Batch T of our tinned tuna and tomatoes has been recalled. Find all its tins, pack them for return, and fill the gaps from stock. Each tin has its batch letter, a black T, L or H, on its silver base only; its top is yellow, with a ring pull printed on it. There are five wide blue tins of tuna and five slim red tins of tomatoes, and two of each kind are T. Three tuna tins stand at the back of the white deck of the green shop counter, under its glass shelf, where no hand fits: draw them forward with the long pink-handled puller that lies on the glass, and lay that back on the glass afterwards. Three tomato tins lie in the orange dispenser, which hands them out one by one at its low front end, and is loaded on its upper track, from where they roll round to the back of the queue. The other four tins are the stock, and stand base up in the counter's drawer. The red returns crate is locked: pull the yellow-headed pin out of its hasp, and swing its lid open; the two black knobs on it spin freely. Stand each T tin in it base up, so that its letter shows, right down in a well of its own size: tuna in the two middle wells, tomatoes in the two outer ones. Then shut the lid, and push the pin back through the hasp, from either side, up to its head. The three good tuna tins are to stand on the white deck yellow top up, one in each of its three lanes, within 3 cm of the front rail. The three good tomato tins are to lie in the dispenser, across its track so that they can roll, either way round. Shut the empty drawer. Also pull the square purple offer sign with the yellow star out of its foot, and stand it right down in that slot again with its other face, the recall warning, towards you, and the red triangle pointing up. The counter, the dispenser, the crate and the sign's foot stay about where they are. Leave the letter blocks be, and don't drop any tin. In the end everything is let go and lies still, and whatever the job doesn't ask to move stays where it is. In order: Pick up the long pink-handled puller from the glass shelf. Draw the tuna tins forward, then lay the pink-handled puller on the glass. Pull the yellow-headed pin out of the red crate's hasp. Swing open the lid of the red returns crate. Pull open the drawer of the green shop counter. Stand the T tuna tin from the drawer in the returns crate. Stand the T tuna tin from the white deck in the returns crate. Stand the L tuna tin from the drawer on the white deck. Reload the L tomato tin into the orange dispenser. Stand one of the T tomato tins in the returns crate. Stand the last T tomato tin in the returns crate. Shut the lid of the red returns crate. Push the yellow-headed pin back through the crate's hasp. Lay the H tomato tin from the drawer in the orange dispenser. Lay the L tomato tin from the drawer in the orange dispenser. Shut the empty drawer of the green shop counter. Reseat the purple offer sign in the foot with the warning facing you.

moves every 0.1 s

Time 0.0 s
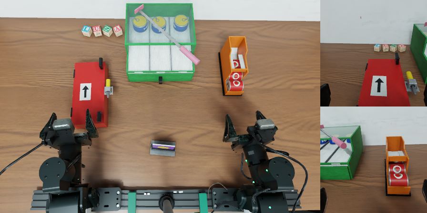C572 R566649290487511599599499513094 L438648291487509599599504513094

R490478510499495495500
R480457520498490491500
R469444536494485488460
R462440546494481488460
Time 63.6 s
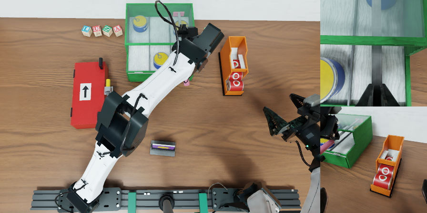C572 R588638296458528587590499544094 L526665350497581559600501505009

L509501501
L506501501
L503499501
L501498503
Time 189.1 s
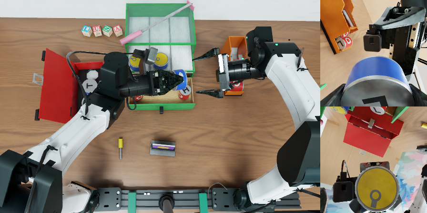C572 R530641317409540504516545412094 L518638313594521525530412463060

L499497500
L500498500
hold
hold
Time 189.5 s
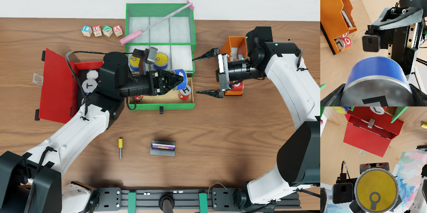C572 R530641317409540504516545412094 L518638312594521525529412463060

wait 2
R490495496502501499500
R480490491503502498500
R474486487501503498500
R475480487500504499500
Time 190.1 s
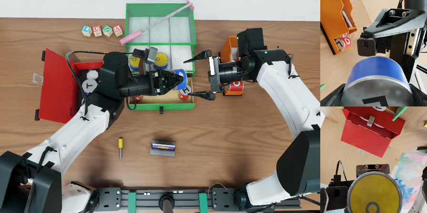C572 R522640315408540504517548414094 L518638312594521525529412463060

R481481490500505498500
R485485492499506497500
R491494496497504499500
R495501499494502501500
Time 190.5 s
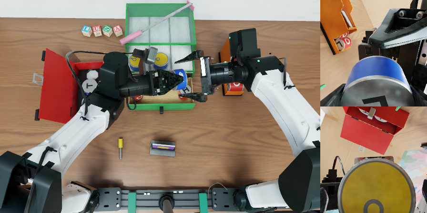C572 R516638313408540505515546412094 L518638312594521525529412463060

R500503500496501501500
hold
hold
hold
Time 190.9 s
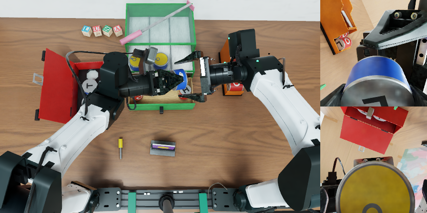C572 R516638312408539504514543411094 L518638312594521525529412463060

hold
R501500500500501500460
R501500500500501500460
R501499501500500500460
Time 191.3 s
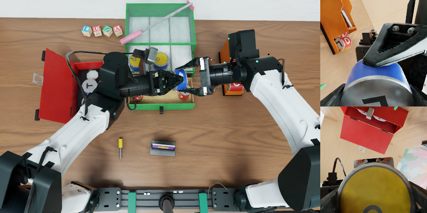C572 R516639313408539504514543411060 L518638312595521525529412463060

R501499500500500500460
R500499500501500500460
R501499500500500500460
hold
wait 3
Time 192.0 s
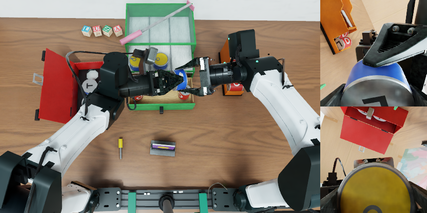C572 R516639313408539504514543411060 L518638312595521525529412463060

L499499501500499500525
L499499501500499500525
L499500501500500500521
R499498502 L500504501
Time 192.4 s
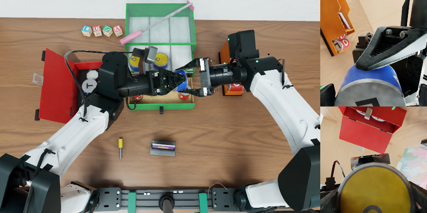C572 R516639312408539504514541410060 L518636312595520526529412461084

R499498502 L483498498501499501500
R499498502 L467491495503498501500
R518501514509501495490 L450490491513496504510
R537505525516502491490 L442495488522495508510
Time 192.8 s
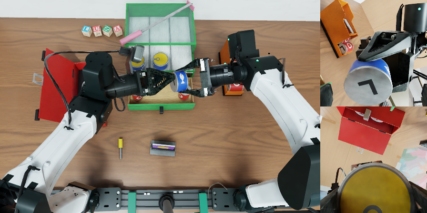C572 R518640312409541504515542410060 L507632311593520532533415458091

R525509533533495486490 L440506485531494514505
R504511535547486482490 L439511485537494518500
R494514531551481478490 L440514483541493523500
R495516530550480476490 L442515482542493526500
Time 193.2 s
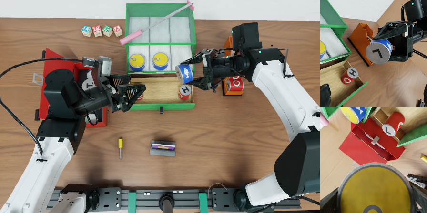C572 R522645322416552513533569436060 L486632307584520551552442437093

R502518532549482475490 L447518481541493529500
R505517535548482473490 L449520481539493532500
R505516535547481471490 L455519481534493531500
R505515535546480470490 L460515483531494530500
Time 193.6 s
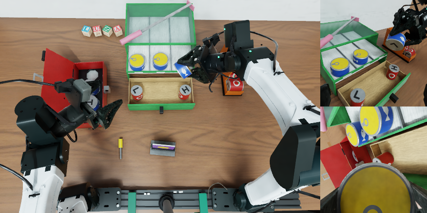C572 R523652332427563525560577480060 L468634301569520569572488432093

R506512537545480468490 L482514490517500518500
R507510537544480467490 L502517496504505507500
R507508538543480465490 L508517498497506500500
R508506538541480464490 L505516498496504499500
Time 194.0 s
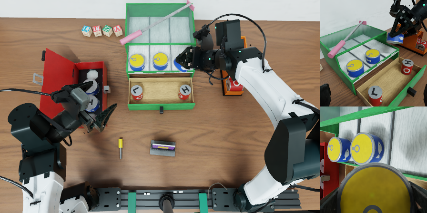C572 R524657340439570537578559519060 L465635300567519572573503432093

R509503539540480462490 L504514497496503499500
R509499541540480461490 L504512497497503499500
R513506532533482462490 L504512497497503499500
R516514522527485463490 L503512497497503499500
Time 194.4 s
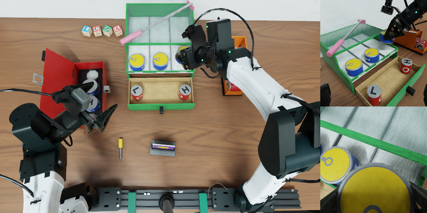C572 R525660351455572553583512555060 L466636300567520571572502431093

R510510511515491477490 L503510498497503499500
R502508502505496491490 L502506498
R499506498 L501503499
R499505498
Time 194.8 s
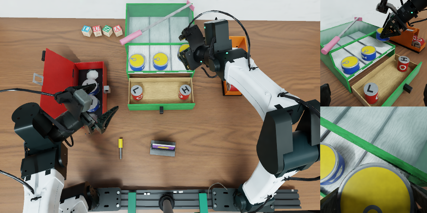C572 R527661353460572557580497560060 L466638300569520569571501429093

R499505498
R498504498
R499504498
R499504499
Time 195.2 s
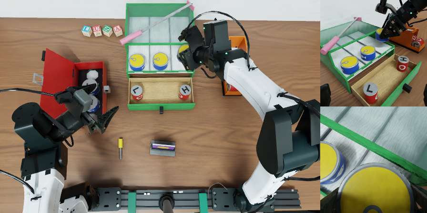C572 R526662352460572556580498560060 L467638300569520569570501429093

R500503500
hold
hold
hold
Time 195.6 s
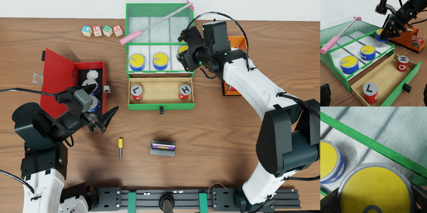C572 R526663352460573556580497561060 L467638300569521569570500429093

hold
hold
hold
hold
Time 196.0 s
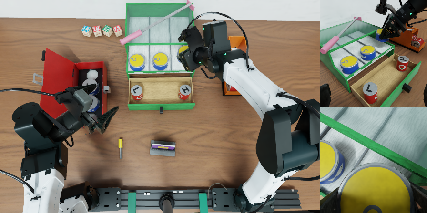C572 R526663352460573556580497560060 L467638300569521569570500429093

hold
R499511501499500500490
R499521502498500500490
R499527501496500499490
R500527499495500499490
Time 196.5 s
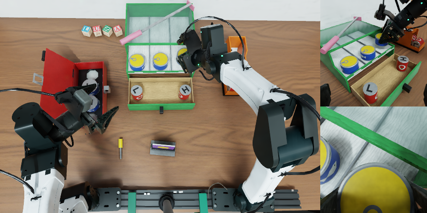C572 R526668353461574555580498560060 L467638300569521569570500429093

R500518500496500499490
R500512501
R499506501
R499502501
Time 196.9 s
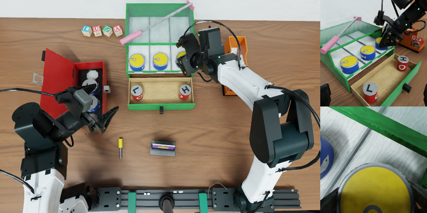C572 R526673353461576553580499560060 L467638300569521569570500429093

hold
hold
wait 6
R500501500499500500514
R500501500499500500509
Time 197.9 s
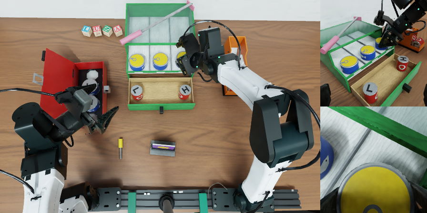C572 R526673353461576553580499560061 L467638300569521569570500429093

R500501500499500500508
hold
R500473499504500501500
R500450498508500502500
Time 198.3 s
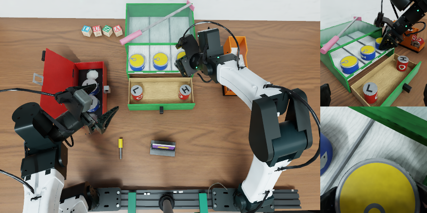C572 R526675352462577552580500560069 L467638300569521569570500429093

R512432498512503502500
R523416498517507502500
R543432481511512500500
R561459462502517499500
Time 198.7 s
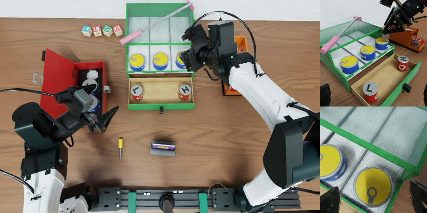C572 R531655348463570561583495556069 L467638300569521569570500429093

R575483454496522498518
R576491453495524498518
R577497458495526498508
R578501462495528498500
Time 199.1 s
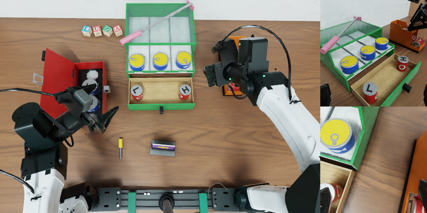C572 R554655333479576561594497535086 L467638300569521569570500429093

R577525480493529498500
R574547495491529498500
R569552502491526497500
R566551500490524497500
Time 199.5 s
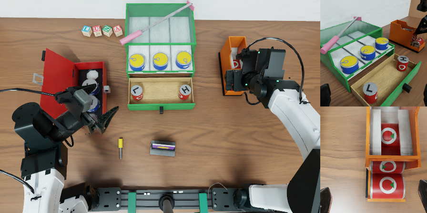C572 R576668331498582557600497508086 L467638300569521569570500429093

R532529499495513499500
R500511500499502502500
R489502498500498502500
R492501497
